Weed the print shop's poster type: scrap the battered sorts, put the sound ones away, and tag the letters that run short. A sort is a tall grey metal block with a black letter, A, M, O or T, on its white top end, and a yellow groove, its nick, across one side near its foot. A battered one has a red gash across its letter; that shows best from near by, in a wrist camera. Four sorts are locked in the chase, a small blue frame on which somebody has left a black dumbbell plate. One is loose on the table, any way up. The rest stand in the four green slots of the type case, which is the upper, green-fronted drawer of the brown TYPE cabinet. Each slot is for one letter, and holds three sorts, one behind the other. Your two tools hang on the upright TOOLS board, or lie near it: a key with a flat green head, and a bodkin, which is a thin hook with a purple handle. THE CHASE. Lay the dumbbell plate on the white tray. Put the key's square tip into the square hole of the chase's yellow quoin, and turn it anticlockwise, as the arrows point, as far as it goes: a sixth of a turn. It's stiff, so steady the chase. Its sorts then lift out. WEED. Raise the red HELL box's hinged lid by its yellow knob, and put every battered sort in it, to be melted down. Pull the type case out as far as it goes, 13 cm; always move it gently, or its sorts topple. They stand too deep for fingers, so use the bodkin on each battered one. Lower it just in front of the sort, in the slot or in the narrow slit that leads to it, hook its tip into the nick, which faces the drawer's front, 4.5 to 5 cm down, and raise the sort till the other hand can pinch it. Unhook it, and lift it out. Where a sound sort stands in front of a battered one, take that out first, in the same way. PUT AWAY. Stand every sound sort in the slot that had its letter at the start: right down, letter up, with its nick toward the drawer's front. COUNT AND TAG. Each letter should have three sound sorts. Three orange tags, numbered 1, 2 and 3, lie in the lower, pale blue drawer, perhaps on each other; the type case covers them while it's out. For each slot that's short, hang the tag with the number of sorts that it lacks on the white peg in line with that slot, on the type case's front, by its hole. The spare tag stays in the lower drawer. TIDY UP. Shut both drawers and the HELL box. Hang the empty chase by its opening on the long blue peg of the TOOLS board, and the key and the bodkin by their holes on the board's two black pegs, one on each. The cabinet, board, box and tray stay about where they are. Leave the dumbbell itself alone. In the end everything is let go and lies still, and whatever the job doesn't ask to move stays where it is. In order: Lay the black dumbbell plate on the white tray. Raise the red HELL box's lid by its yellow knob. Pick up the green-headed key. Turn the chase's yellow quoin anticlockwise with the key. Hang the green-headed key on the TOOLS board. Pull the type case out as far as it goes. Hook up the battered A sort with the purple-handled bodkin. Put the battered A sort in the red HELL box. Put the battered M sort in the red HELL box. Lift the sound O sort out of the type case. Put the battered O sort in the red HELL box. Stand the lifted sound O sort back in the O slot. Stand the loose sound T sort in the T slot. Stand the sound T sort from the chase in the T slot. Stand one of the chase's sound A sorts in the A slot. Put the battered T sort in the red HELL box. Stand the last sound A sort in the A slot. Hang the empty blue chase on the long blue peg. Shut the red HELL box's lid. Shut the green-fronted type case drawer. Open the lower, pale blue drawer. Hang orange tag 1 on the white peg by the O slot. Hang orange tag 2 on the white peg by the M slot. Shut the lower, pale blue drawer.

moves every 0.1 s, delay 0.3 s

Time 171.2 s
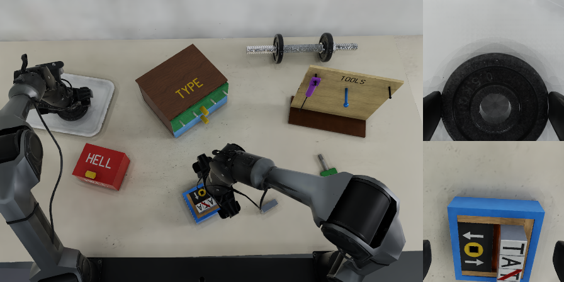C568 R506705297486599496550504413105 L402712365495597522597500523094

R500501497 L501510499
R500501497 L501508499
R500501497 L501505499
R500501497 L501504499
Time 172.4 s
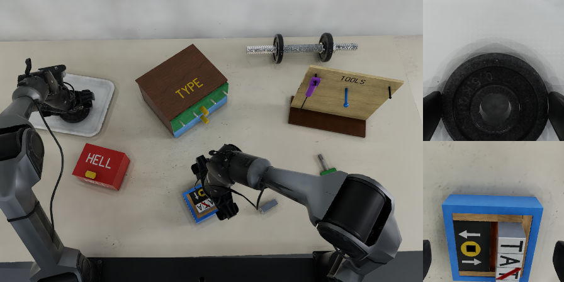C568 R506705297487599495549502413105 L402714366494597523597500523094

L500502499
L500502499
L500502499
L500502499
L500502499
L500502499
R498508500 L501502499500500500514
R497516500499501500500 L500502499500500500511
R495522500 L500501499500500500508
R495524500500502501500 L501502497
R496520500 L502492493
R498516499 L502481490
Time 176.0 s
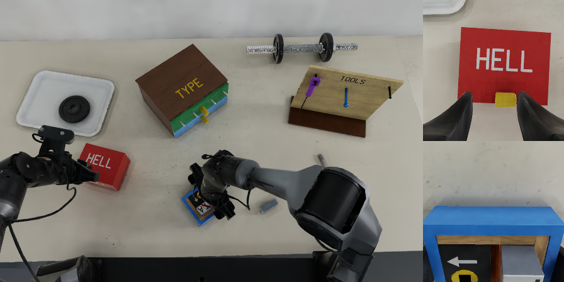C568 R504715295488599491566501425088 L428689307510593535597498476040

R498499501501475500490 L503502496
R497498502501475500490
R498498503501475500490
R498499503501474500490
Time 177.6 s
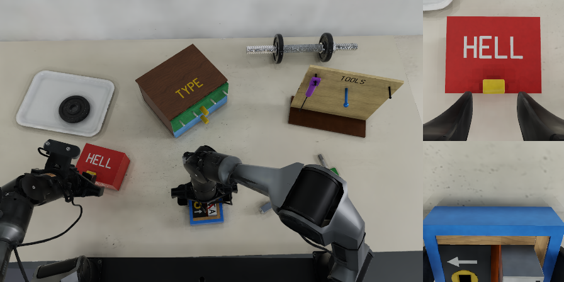C568 R503715293502599484598501520088 L429690305510591539597500474040

R497498503502474501490
R497499503501473501490
R497499503501473501490
R496498503502473501490
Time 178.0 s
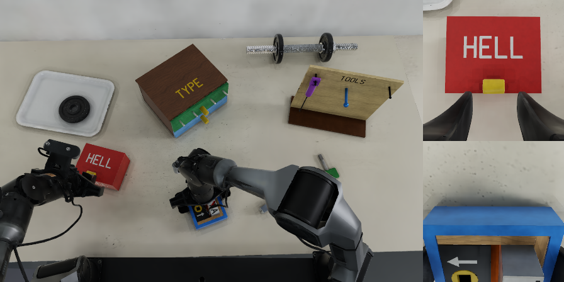C568 R502715292506599485591501542088 L429690305510591539597500474040

R496499502502474501490
R496499501502474501490
R496499502502474501490
R496499502502474501490
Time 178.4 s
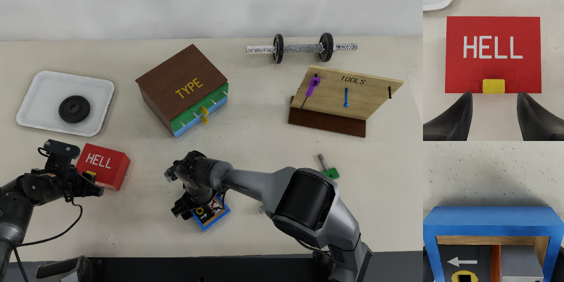C568 R502715292509599487575502566088 L429690305510591539597500474040

R496499502501474501490
R496499501501473501490
R496499501501473501490
R495499500502473501490
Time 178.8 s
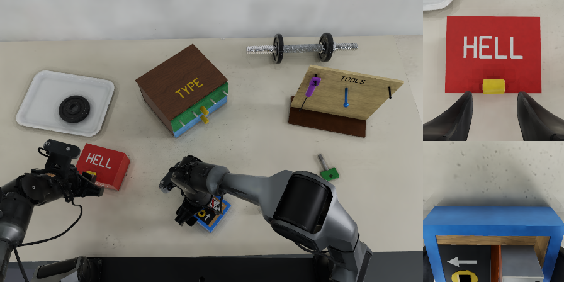C568 R503715291512599490555502583088 L429690305510591539597500474040

R496499500502474501490
R496499499501474501490
R496499499501474501490
R496499499501474501490
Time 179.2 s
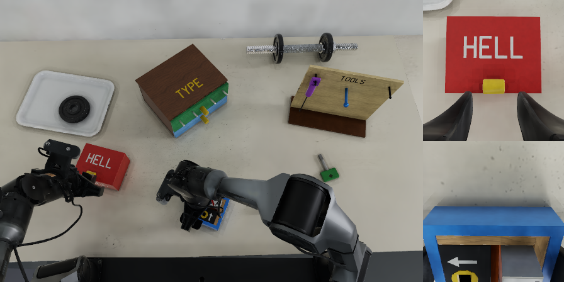C568 R503715291515599493530502595088 L429690305510591539597500474040

R497499499501474502490
R498499499501476502490
R498499499501478502490
R497499500501485502490
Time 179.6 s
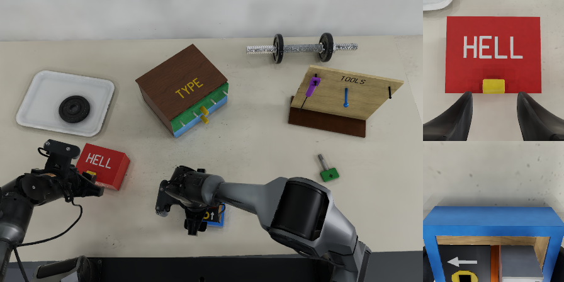C568 R502715290516599497504502600088 L429690305510591539597500474040

R497499500501491502490
R497499501501496502490
R497499501501497502490
R497499501501497502490
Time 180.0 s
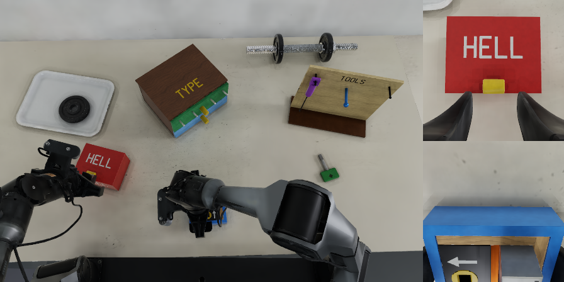C568 R502715290517599499488503599088 L429690305510591539597500474040

R497499501501497502490
R497499501
R497499501
R497499501
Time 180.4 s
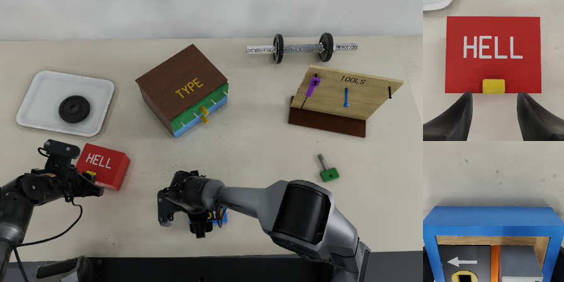C568 R503715290516599500486503599088 L429690305510591539597500474040

R497499501
R497499501
R497499501
R498499501
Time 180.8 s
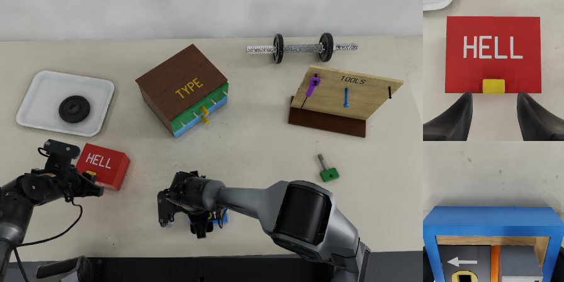C568 R502715290516599500485502599088 L429690305510591539597500474040

R498500501
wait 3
R499500501500500500517 L500492501497500500500
R499500501500501500517 L500484501494500500500
R501499500500501500511 L500488502490500502500
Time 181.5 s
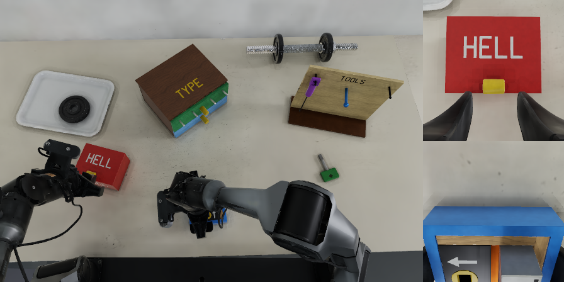C568 R502715290515599500484502599090 L429690305510592539597500474040

R504499499 L499497502487501504500
R504489498499502498500 L499508501487501505500
R503478498 L498513500490500505500
R509468502498504499500 L498510500494500503500
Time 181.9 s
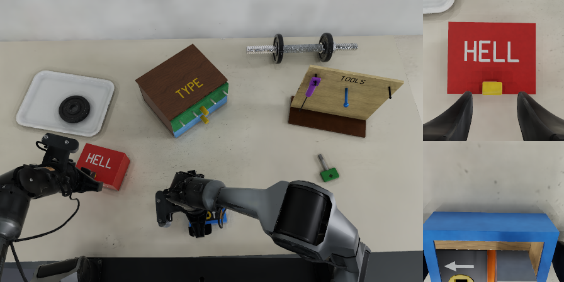C568 R501715290513599501484501599103 L430687306509595531597499474040

R517463506498506499500 L498505500497500502500
R530475509497509500485 L498502501
R539488512496512501485 L498501502
R546498512495514501493 L498501502
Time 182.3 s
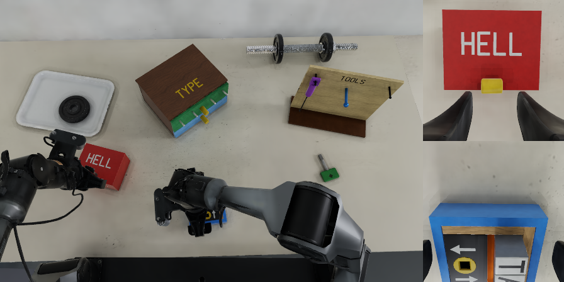C568 R501707291513599501485501599103 L430689305507597525597500474040

R547502512495515502488 L498501502
R544502513496516504488 L498500502
R541501512497516505494 L499499502
R541501512498517505490
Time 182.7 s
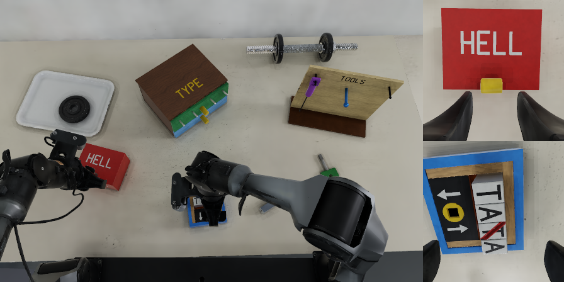C568 R514704296511599495499505600084 L430690305507597524597500474040

R542501512499518505490
R536501509499516504495
R536502509500517505490
R538502510500519505491
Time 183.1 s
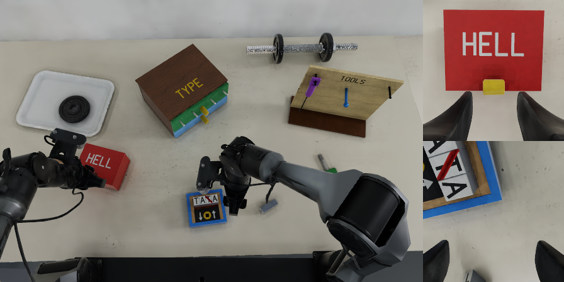C568 R529704301504600492520508598069 L429689306506597524597500474040

R532501508500516505495
R533501508501517504491
R536501509502518505491
R529501507501515504495
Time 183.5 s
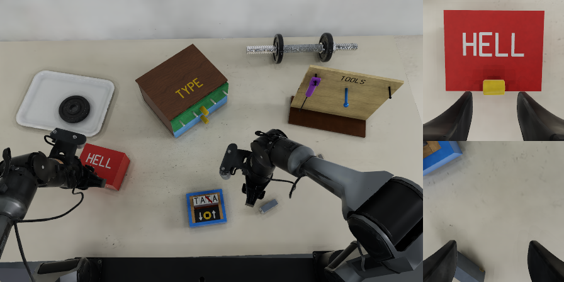C568 R539705305498600492536508593060 L429689306506597524597500474040

R531502507502516504491
R535502509503519504492
R528502506502516503500
R530501507503516503491
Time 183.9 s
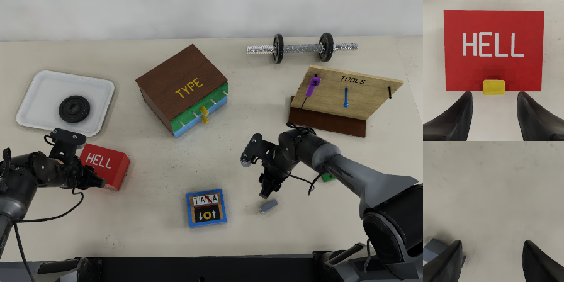C568 R548705309492600496550508586048 L429689306506597524597500474040

R534501508503518504491
R528501506503515503495
R529501507504516503493
R533501508504518503494
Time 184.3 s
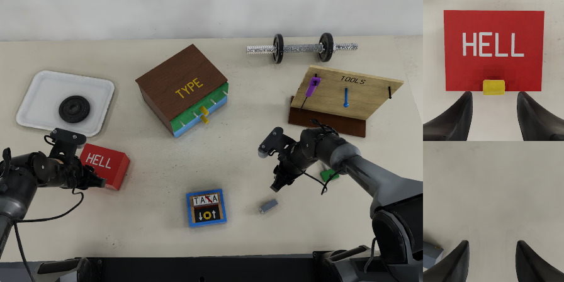C568 R558705313488599501566507575036 L429689306506597524597500474040

R529501506503516502500
R531501507504516502500
R532501508505516502500
R531502507504515502500
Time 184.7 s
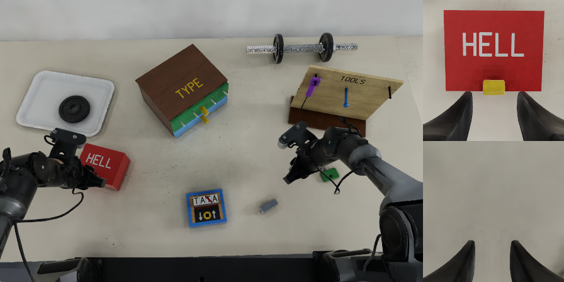C568 R569705317486599509579505561030 L429689306506597524597500474040

R527501506504513501500
R523502504503511501500
R519503502502510501500
R516504501501509501500
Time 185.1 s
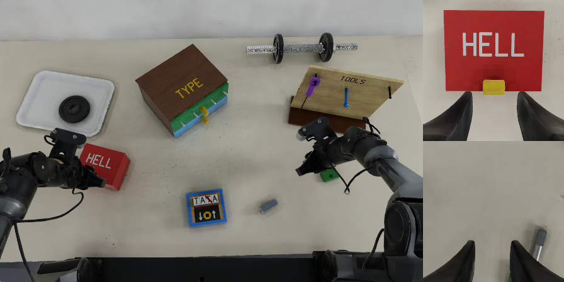C568 R577705321487598517587503550030 L429689306506597524597500474040

R513504499500507501500
R509505498499505501500
R508504498500504501500
R508504499500505501500
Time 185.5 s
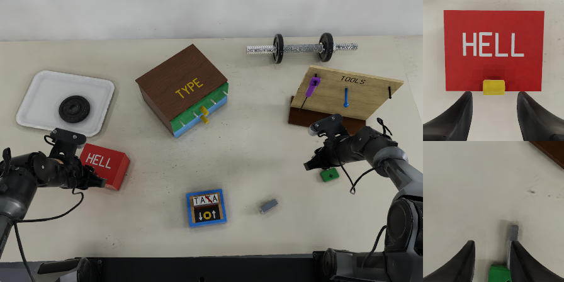C568 R583705323488597522591501542030 L429689306506597524597500474040

R509504499500505501500
R509504499500505501500
R507504499499504501500
R504504498499503501500
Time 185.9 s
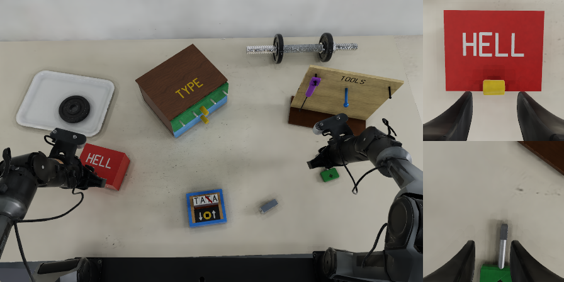C568 R585705324489597523592501539030 L429689306506597524597500474040

R502503498
R502502498
R502503498
R502503498
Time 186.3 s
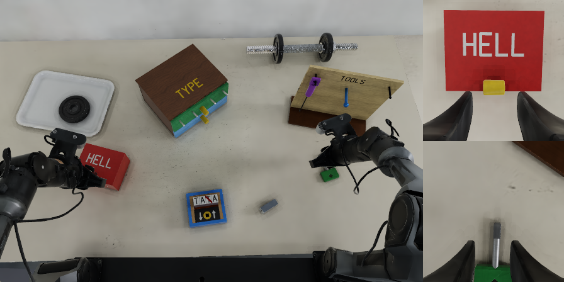C568 R586705324489597524593501538030 L429689306506597524597500474040

R501502498
R500502498
R500501498
R500501498
hold
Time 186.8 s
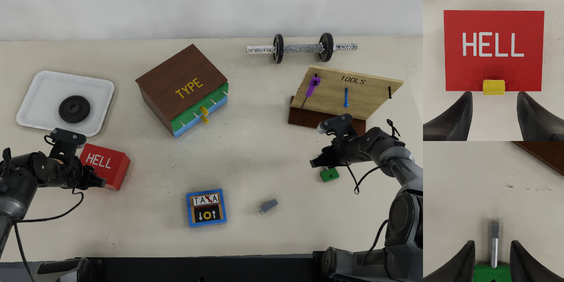C568 R587706324489597523593502536030 L429689306506597524597500474040

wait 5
L500507502
L501513504
L501517505
L501519505
L501517504
L501514503
L502509502
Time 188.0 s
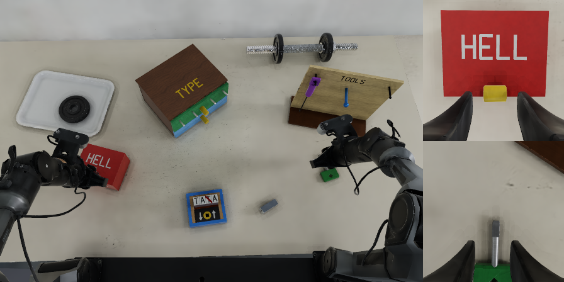C568 R587706324489597523593502536030 L429694307505597523597501474040

L502505501
L502503500
L501502499
L502502499500500499472
